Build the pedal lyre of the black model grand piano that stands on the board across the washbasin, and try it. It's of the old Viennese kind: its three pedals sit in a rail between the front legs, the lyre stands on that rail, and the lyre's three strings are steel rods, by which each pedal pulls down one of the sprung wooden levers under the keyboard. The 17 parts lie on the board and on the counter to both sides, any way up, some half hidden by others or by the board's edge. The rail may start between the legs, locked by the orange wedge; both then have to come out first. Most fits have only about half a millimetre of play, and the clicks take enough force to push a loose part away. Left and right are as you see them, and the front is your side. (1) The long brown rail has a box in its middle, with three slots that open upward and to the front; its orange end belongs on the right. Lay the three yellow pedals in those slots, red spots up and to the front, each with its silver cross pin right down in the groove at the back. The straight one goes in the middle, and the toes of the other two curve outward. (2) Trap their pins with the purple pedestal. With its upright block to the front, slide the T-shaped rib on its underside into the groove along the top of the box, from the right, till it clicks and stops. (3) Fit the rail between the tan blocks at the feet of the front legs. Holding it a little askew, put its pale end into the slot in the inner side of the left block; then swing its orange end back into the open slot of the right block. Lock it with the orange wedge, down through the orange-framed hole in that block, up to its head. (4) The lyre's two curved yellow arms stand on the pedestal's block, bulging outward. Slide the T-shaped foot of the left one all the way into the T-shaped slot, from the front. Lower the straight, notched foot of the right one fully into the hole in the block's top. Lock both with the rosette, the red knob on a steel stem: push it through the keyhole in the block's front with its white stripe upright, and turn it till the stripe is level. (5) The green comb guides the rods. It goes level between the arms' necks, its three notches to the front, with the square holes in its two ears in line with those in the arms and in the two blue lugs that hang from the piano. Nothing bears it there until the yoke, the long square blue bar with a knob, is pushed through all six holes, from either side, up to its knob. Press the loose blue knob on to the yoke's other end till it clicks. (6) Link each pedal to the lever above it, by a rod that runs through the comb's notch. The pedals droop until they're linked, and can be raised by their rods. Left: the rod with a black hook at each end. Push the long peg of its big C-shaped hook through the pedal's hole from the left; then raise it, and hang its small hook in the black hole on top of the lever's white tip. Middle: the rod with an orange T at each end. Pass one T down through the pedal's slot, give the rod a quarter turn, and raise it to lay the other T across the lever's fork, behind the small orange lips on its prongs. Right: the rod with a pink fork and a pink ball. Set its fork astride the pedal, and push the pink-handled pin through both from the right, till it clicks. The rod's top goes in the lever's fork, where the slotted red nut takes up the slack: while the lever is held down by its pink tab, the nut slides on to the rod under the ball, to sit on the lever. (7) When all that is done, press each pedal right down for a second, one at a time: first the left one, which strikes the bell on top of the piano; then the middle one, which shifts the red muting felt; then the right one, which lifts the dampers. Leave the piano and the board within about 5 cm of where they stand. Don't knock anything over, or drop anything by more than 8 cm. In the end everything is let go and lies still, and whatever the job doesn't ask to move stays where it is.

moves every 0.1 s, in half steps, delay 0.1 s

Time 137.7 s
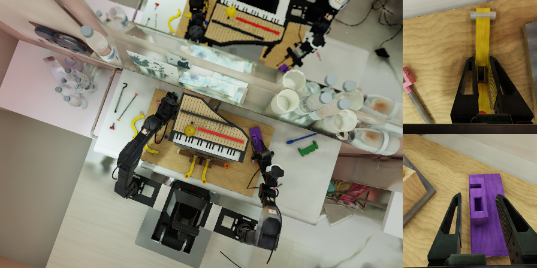C588 R564797255474534590596498528035 L466807296525587542588498452013

L494500501500498500494
L494500501500498500494
L494500501
L494500501
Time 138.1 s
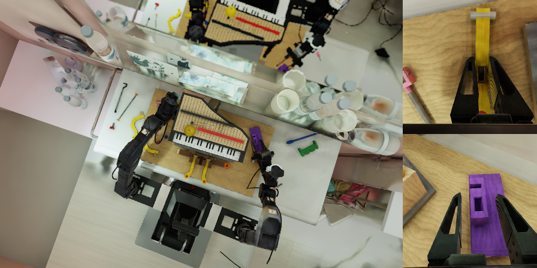C588 R564797255474534590596498528035 L466806296525587542588498452013

L494500501
L494500501
L494500503
L496502502
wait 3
L500488500
L500476500
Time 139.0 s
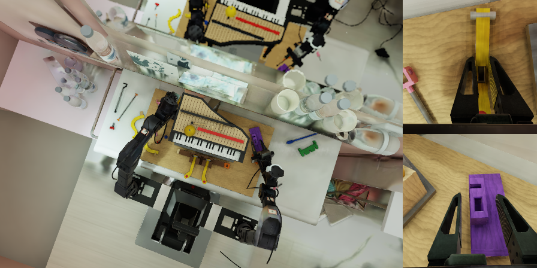C588 R564797255474534590596498528035 L465806296524587542588498453013

L491458493500496500490
L482444486500492500490
L466454470494488503490
L455462459493484505490
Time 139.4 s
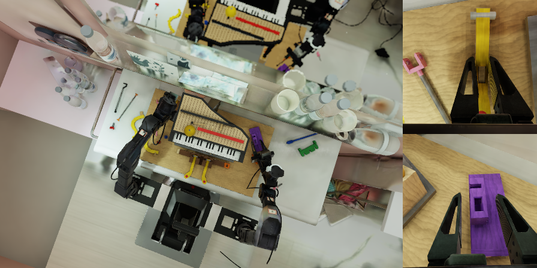C588 R564797255474534590596498528035 L463801293521589540590499456013

L450474455493484505490
L450480451493484505490
L448484448491484507490
L447482446491484507490
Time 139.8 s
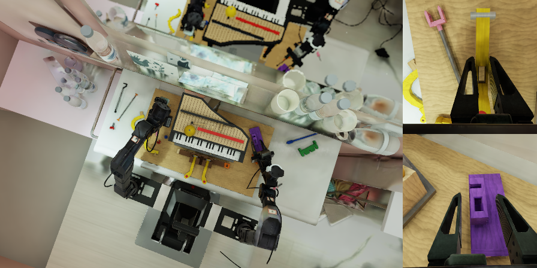C588 R564797255474534590596498528035 L453797285513592537595500467013

L449482446493484507490
L449480444493484505490
L454482447493484505490
L468464437500482498490
